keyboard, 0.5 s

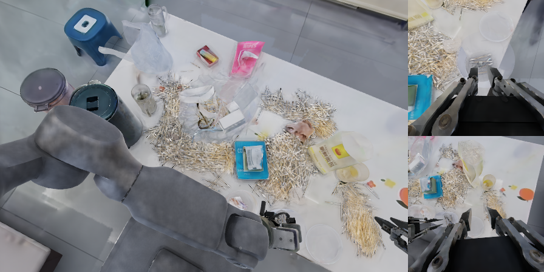R 448 530 -49, 1 91 42, 100 1 -5, 38. L 243 691 -81, 56 83 -2, -4 1 -100, 21. Camera 753, 0 95 30, 100 0 0

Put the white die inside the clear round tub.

L> a76 r95 w26
